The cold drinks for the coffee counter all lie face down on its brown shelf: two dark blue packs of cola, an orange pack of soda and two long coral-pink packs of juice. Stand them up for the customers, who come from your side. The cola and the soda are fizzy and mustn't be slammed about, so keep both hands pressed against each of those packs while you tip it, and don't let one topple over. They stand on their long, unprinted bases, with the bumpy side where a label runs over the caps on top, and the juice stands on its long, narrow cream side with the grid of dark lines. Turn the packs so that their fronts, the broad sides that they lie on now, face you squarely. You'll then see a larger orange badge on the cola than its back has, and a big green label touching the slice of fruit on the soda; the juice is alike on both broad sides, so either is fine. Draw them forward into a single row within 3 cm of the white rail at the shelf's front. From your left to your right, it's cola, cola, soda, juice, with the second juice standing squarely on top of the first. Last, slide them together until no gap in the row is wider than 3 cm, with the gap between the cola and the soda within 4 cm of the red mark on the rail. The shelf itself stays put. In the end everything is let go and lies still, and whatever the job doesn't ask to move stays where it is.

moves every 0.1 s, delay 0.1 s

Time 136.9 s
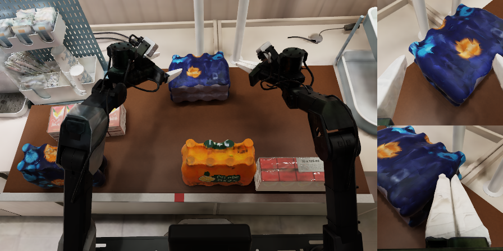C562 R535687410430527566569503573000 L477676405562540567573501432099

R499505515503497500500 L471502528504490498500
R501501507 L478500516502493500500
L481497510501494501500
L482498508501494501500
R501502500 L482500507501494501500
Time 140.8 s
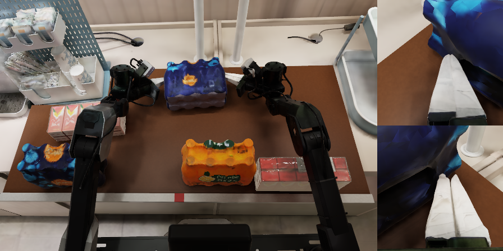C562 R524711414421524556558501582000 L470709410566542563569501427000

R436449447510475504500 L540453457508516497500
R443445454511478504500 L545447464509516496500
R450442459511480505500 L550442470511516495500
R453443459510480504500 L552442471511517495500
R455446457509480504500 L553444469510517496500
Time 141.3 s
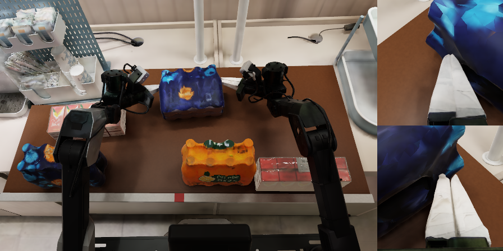C562 R521704405415523547548500588000 L467703399565545561568501427000

R456449455508481504500 L553446466510518495500
R458452453508481504500 L552448463510518495500
R460456451507482504500 L551452460509518495500
R462461450506483504500 L550456459508517495500
R465466449505484503500 L549460457508518495500
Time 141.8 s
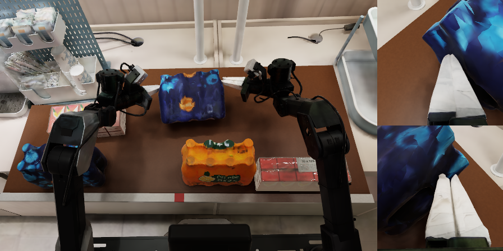C562 R521694396411521541541498591000 L468694390566545560566502425000

R467470449504485503500 L548464456507518495500
R469475449503485503500 L546469455506518496500
R471480450503486502500 L545473455506517496500
R473486452502487502500 L543479456505517496500
R476491453501488502500 L541484456504517496500
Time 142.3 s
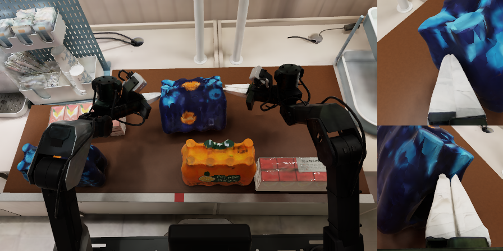C562 R522688383409521537537497593000 L470688379569544558563504422000

R479497457500490501500 L538489458502516496500
R482501460499491500500 L535494459501514497500
R484505464498492500500 L532498462500514498500
R487508468497493500500 L530502464500513498500
R489507473497494500500 L529501467499512498500
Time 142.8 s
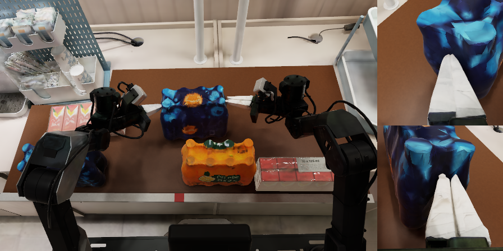C562 R523687371408521533533498594000 L471688367571545555560503420000

R490507476497495500500 L527501470499511498500
R499508491498500499500 L517504480498507499500
R509508505498505498500 L507506490498503500500
R515506507498506498500 L500504492498502500500
R519503506498506499500 L493502492499500500500
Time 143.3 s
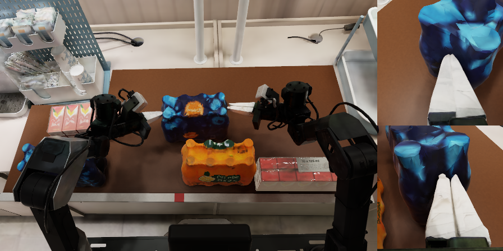C562 R525690367408523533534500594000 L471690362571546553559502419000

R519490502499505500500 L489491490
R516477498500503500500 L487480490499499500500
R512468496501502500500 L488469492
R510466496 L491465493502499500500
R506478497 L496478495
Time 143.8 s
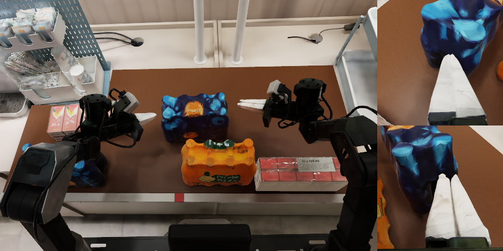C562 R532683367411525538540502592000 L467683358571548552560500420000

R502490499 L499491498
hold
L500502499
L500502499
hold
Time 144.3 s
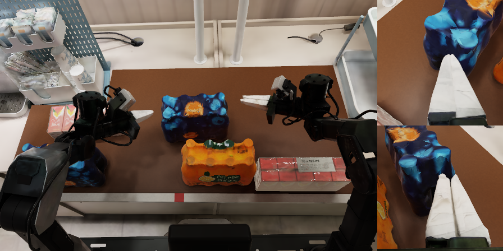C562 R534679367411524539540500592000 L466678357570547554560501420000

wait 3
R501499504496506498500 L508496502500504500540
R501497507492512495500 L516493504501509499540
R501491509490518492500 L529488510503515499540
R499486510488522491500 L537488512504519499540
R499485511488523490500 L543490512503521497540
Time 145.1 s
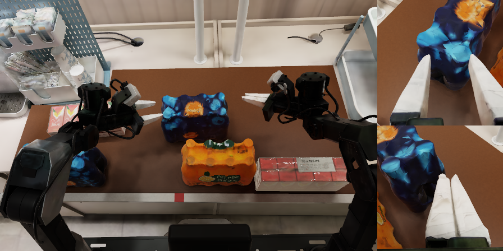C562 R536680370424538553560509580000 L473676359578545543547503412052

R499486512489523489500 L545493511501521496539
R499486512492522488500 L546497509500520495523
R498486512493521488500 L545499508499520495509
R497488510496517490500 L537500506499516496500
R497492508498512492500 L529500506499512496500
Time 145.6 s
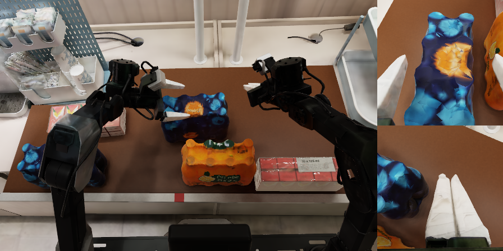C562 R537674376461561569588504546000 L494673364592538513514501401098

R497497504498506496500 L516500503500506498500
R497498502 L507499501
L502498499
L502498499
L502498499
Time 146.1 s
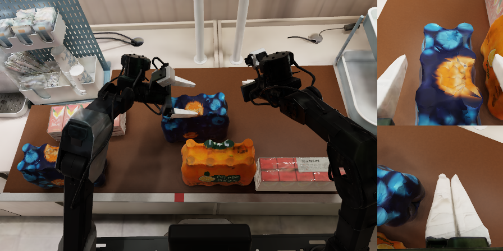C562 R537673378469564570592501539000 L499674365593536505506500400098

L502498499
L502498499
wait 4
L500509499500500503500
L499518497500500505500
L499524497498500515500
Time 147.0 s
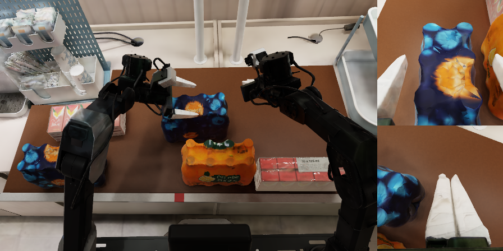C562 R537673378470564570592501539000 L499675365593538506506502400098

L498527498497500524500
L501520500498500522500
L502515501499500519500
L502509501499501510500
L503504501
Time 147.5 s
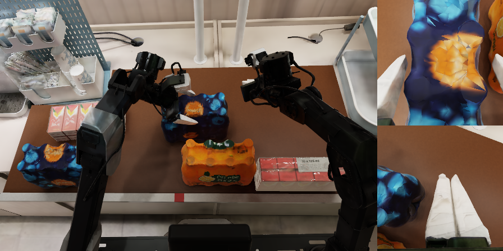C562 R537673378470564570592501539000 L498685364575566505506501400098

L500502501
hold
L499501501
L499503500
L499502500
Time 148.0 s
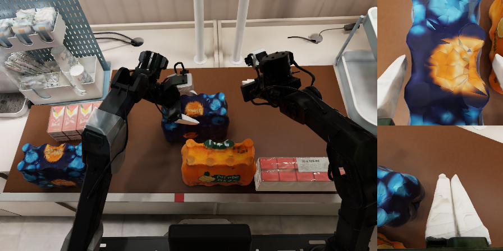C562 R537673378470564570592501539000 L499685364574567504505501400098

hold
hold
hold
L500500500500500500460
L500500500500500500460
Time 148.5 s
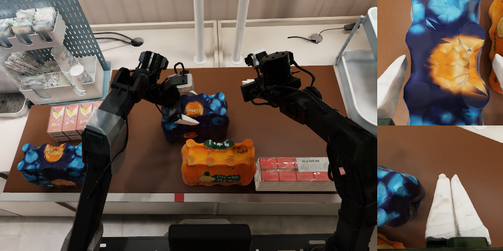C562 R537673378470564570592501539000 L499686364574567504505501400093

L500500499500500500460
L500500499500500500460
L500501499500500500460
L500501499500500500460
hold
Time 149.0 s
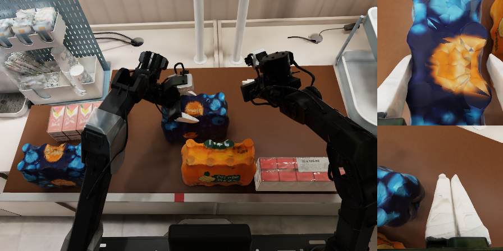C562 R537673378470564570592501539000 L499686364574567505505501400085

L492501498498492502490
L484502496497485504490
L479502492496480510490
L476502490495478513490
L476503490494477516490
